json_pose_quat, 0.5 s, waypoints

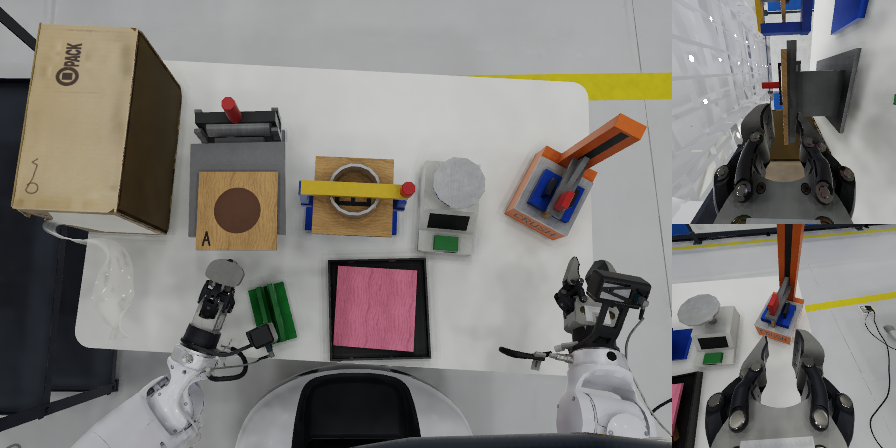R 356 -355 189, 91 -18 -38, -20 -98 -1, 31. L 378 219 116, 93 -37 0, -1 0 -100, 28. Camera 300 40 983, 17 0 -99, -3 -100 0
{"right": {"position": [0.356, -0.355, 0.189], "rotation": [0.053, 0.825, -0.086, 0.556], "gripper": 0.031}, "left": {"position": [0.378, 0.219, 0.116], "rotation": [0.393, -0.398, 0.586, -0.586], "gripper": 0.028}}

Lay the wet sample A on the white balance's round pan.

{"right": {"position": [0.356, -0.356, 0.189], "rotation": [0.054, 0.825, -0.086, 0.555], "gripper": 0.032}, "left": {"position": [0.388, 0.222, 0.116], "rotation": [0.395, -0.399, 0.585, -0.584]}}
